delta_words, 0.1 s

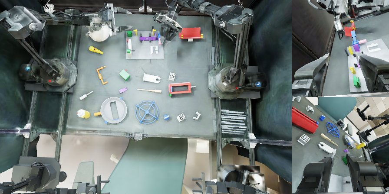R 95 851 439, -36 34 -87, -71 -70 1, 25. L -78 861 567, 96 23 17, 8 34 -94, 57. Camera 1016, 0 98 18, 100 0 0

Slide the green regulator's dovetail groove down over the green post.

R right 0 open 1 L left 19 down 8 near 24 tipaway 1 cw 7 open 1
